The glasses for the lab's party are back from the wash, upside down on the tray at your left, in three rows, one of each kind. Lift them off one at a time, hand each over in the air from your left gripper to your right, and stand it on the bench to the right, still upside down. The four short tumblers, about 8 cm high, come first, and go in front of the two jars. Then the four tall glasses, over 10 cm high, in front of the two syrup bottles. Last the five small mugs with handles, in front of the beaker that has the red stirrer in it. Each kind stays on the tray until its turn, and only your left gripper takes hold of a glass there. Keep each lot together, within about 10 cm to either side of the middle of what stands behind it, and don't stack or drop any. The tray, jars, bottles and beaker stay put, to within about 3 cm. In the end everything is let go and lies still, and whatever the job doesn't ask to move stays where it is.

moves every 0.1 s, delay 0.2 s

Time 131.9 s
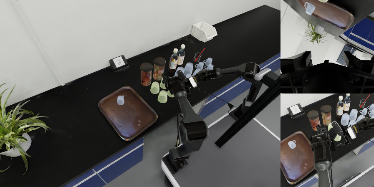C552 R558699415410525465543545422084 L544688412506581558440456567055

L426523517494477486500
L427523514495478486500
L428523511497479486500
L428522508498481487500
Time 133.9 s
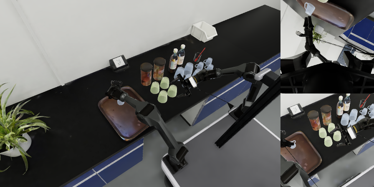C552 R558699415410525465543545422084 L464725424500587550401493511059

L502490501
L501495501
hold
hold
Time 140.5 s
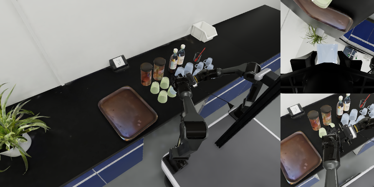C552 R562701420409528470540543419048 L562689409514581557460452578067

R565496562496523500490 L465492492502489500500
R569498561495524501490 L457494491502486500500
R571501557495525501490 L447497491501483500500
R572503554495525501490 L441499490500482500500
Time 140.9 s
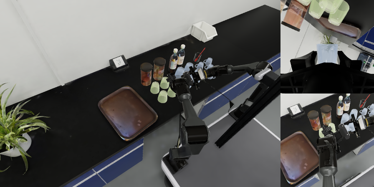C552 R583700440404529495517540410048 L553685407508578562452448571067

R572506553494525502490 L438501488499480499500
R572509552493526502490 L437502485499480499500
R572513550492525503490 L438502481499480499500
R573515549492525503490 L439502478499480499500
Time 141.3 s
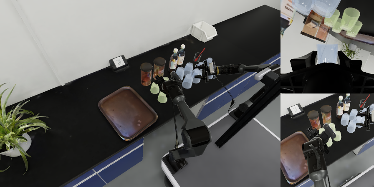C552 R608701459407529524487536408048 L533684404494577563438448558067

R572518548492524504490 L442502474499480499500
R572521547491523504490 L443502471499480499500
R571525547490521505490 L445502468499480499500
R571526547491520506490 L446502465499480499500
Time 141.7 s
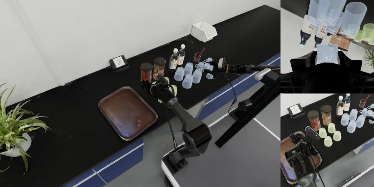C552 R633705476419530550458529414048 L513684398480577560426448542067

R571524547493518506490 L449502461500480499500
R571523547495516506490 L451502458500480499500
R566526544496513507490 L456502459500481499500
R560531540496511507490 L462503461500483499500
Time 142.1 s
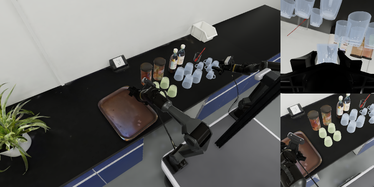C552 R655713490431533564439520424048 L497684388468577555419448526067

R544539533495506507490 L470503466500486499500
R531544528494503507490 L476502471500488499500
R514544520494500506490 L484502480500492499500
R503541513495498506490 L490502487500494499500
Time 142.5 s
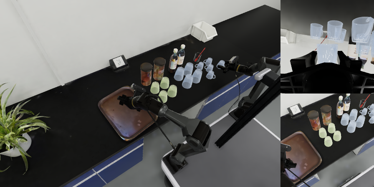C552 R676729506440535571426510433048 L484684376458577547415448509067

R498529506497497505490 L495502493500497499500
R496519503498497505490 L497502496
R496506501501497504490 L498502498
R496499499502497503490 L499502499
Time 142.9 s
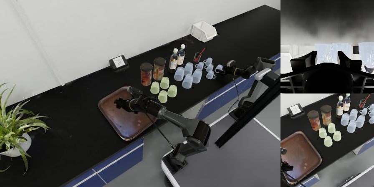C552 R678743509438539569426501433048 L481684373456577545415448505067

R496499496501498502522
R496499495501498502522
R503493489500500502518
R510486484501502502500
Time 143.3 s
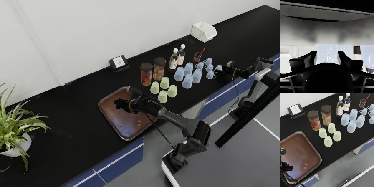C552 R678744510438538569426501433059 L481684372456577545415448505067

R520477473501506502500
R526470465501509502500
R523471464501509502500
R518475466501508502500
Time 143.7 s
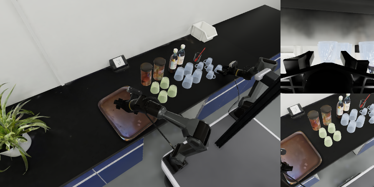C552 R684739504443538573421499439069 L481684372456577545415448505067

R508485477501504502500
R501492486
R497496492
R496498493
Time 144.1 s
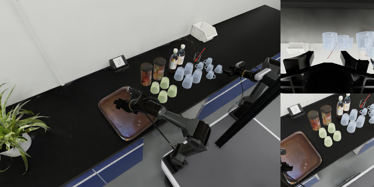C552 R689733497449538577416500445069 L481684372456577545415448505067

R496498493
R496498493
R496497494
R496497497
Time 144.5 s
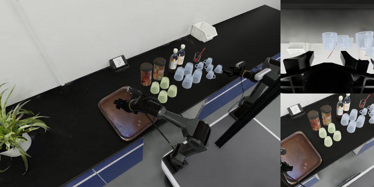C552 R689733496449538577416499446069 L481684372456577545415448505067

R497498498
R498500499
hold
hold
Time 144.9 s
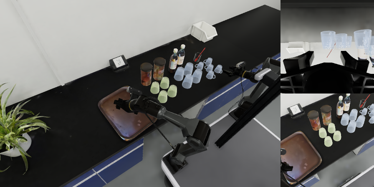C552 R688732496448536577416498445069 L481684372456578545414449505067

hold
hold
hold
hold
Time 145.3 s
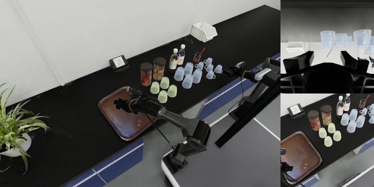C552 R688732496448536577417498445069 L481684372456578545414449505067

hold
hold
hold
hold
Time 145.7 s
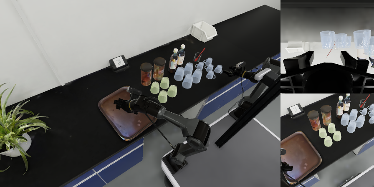C552 R688732496448536577417498445069 L481684372456578545414449505067

hold
hold
hold
hold
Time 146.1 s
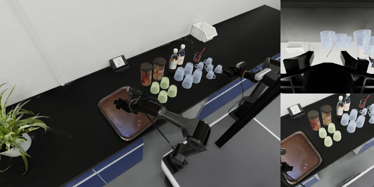C552 R688732496448536577417498445069 L481684372456578545414449505067

done
